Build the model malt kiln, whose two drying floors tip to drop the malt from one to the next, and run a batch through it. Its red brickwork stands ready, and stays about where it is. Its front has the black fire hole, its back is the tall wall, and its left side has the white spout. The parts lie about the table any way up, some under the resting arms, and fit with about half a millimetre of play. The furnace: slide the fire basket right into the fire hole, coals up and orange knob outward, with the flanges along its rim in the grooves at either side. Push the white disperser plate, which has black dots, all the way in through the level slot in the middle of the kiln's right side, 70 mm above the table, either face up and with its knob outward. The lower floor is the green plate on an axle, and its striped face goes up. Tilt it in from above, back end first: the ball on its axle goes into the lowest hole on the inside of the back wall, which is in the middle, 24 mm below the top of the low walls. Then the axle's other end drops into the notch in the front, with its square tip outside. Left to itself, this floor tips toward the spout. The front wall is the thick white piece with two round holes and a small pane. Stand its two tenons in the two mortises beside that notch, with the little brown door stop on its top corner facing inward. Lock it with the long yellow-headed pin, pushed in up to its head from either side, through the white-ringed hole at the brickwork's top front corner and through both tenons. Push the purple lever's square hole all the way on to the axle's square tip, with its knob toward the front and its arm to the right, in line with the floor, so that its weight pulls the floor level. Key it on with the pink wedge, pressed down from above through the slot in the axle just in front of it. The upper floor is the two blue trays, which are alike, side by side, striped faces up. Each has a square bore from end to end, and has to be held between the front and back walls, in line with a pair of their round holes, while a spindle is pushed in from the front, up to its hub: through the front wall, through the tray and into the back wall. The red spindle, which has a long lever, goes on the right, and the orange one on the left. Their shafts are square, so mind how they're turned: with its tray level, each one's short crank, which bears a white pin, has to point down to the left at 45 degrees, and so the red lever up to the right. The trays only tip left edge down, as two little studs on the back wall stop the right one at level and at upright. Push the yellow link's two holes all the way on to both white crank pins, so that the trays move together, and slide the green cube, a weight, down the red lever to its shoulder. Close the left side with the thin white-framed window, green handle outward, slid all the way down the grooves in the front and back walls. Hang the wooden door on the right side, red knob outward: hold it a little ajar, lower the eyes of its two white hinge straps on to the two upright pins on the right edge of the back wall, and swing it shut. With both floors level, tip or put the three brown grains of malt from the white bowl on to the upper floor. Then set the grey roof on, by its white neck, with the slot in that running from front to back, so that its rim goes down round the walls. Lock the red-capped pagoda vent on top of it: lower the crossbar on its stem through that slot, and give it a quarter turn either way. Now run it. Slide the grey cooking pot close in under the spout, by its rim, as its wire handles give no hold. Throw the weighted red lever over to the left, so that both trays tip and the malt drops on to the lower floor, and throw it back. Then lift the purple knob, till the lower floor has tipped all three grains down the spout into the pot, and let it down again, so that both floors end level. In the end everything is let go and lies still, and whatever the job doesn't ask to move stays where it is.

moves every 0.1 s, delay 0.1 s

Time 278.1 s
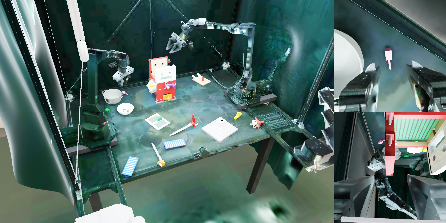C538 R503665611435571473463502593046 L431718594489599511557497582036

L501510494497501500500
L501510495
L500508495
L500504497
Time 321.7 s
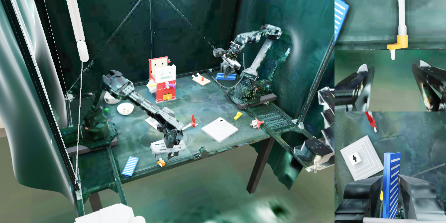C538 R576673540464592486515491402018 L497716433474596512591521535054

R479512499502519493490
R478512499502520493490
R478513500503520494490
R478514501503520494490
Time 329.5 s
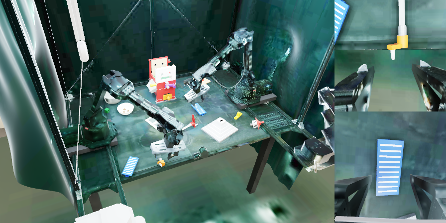C538 R548721547509597520413518453054 L497717433474596512591521535054

R504502501484504508500
R504503501484504507500
R503503502490503505500
R502502503495502502500
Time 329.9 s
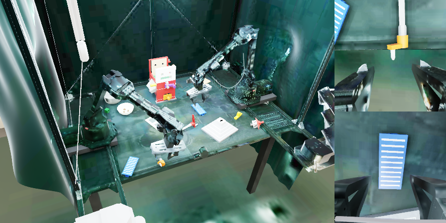C538 R549721547501600502411502455054 L497717433474596512591521535054

R501502502
R501502503
R501502504
R501502504
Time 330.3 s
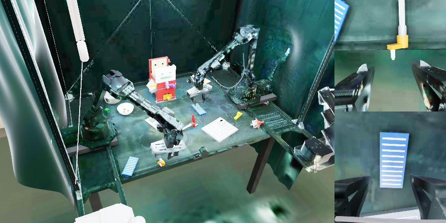C538 R549721547501600501411501455054 L497717433474596512591521535054

R501501503
hold
hold
hold
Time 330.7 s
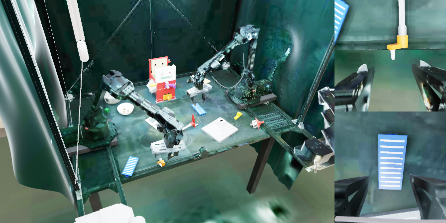C538 R549722547501600501411501455054 L497717433474596512591521535054

hold
R501503500
R501506500
R501507500501501500500
R500508500
R501510500501502499500
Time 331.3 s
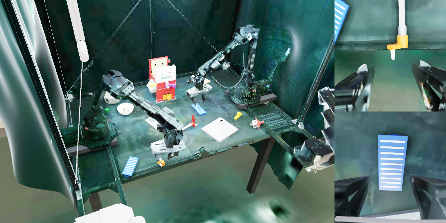C538 R549723548500600500411500455054 L497717433474596512591521535054

R502510500
R503511500
R503512500501502498500
R502511500
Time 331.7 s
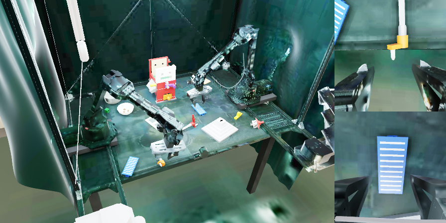C538 R549725548500600501410500457054 L497717433474596512591521535054

R501510500
R502511500
R502510501501502499500
R502511501
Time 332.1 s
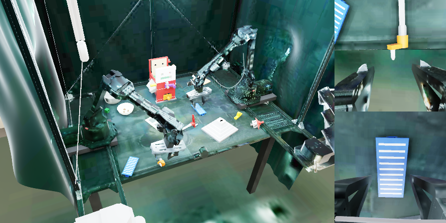C538 R549727548500600501409500458054 L497717433474596512591521535054

R502512500
R502512500
R502512500
R503512500
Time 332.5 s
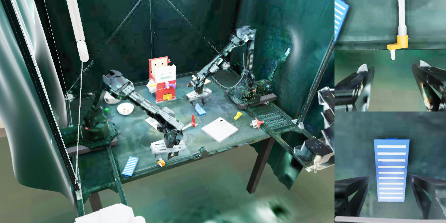C538 R549730548500600501409500458054 L497717433474596512591521535054

R502512500
R502510500
R502507500
R503505500
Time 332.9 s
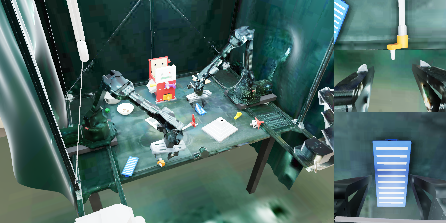C538 R549732548500600501409500458054 L497717433474596512591521535054

R502504500
R502504500
R502503500
R501501499
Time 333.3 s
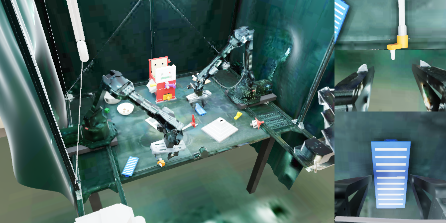C538 R549733548501600501409501459054 L497717433474596512591521535054

hold
hold
hold
R501500499500499500460
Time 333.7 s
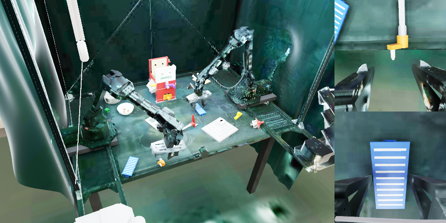C538 R549733548501600502409501459054 L497717433474596512591521535054

R500500499499499500460
R501500499499499500460
R500500500500500500460
R500500500500500500460
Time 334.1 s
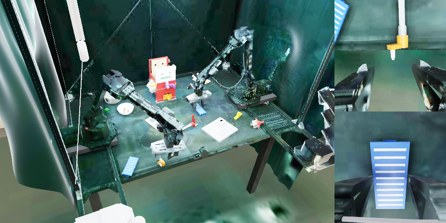C538 R549733548501600502409501459045 L497717433474596512591521535054

hold
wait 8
L500503500500500500474
L499506501500499500474
L499507501500499500485
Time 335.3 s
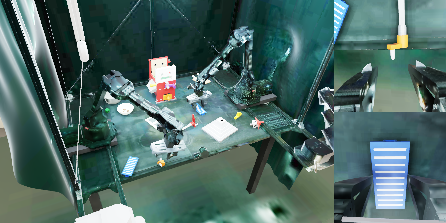C538 R549733548501600502409501459045 L497717433474596511592521535031

L498509502
L497510502
L497509502
L497510502500500502500
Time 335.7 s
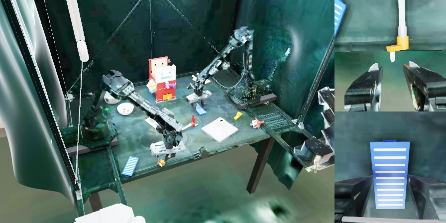C538 R549733548501600502409501459045 L496719433474596511592520535029

L498510502
L498510502
L498512502
L497514503
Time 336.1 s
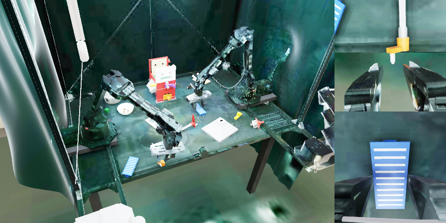C538 R549733548501600502409501459045 L496720434475596511591520535029

L497515503
L496515503
L496516503501499503500
L496513502501500503500
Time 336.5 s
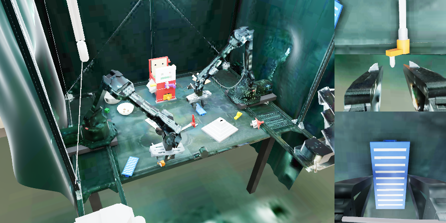C538 R549733548501600502409501459045 L495723434475596510591520535029

L496513502
L496514502
L496513502
L496513502
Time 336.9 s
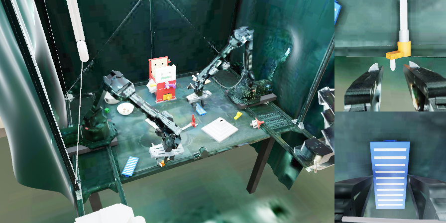C538 R549733548501600502409501459045 L495725434474596511591521535029

L495514502
L496513502
L496510502
L497509501
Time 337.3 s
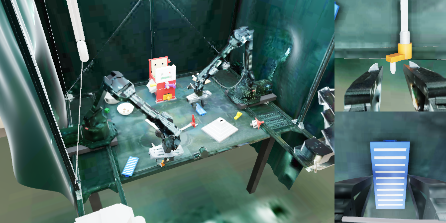C538 R549733548501600502409501459045 L495726435474596511591521535029

L497508501
L497508502
L497508502
L498505501
L499503500
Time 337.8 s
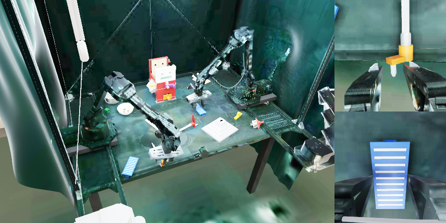C538 R549733548501600502409501459045 L494728435473596511591522535029

L499502500
hold
hold
hold
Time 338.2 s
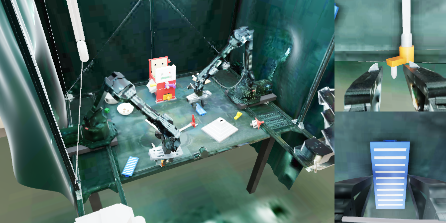C538 R549733548501600502409501459045 L494728435472595511591522535029

L500500500500500500471
L500500500499500500471
L500500500500500500485
L500500501500500500494
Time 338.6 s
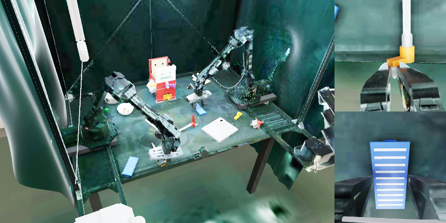C538 R549733548501600502409501459045 L494728435472595511591522535007

L500499500500500500494
L500500500500499500494
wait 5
R500491500 L500490500
R500483499 L501480501
R496468501 L500468515501506501494
R491456501499500503490 L501459529502511502494
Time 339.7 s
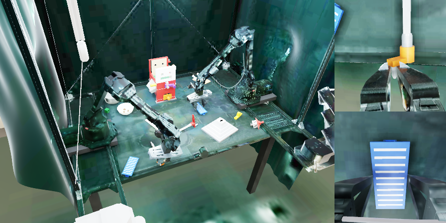C538 R551730549503600502409504459045 L492725437470594513591524534007

R487453502499500505490 L503461537503514503494
R485456503499500505490 L502468539504514503494
R484457506499500505490 L501473537504514503494
R487469506499501505490 L500481524503509501494
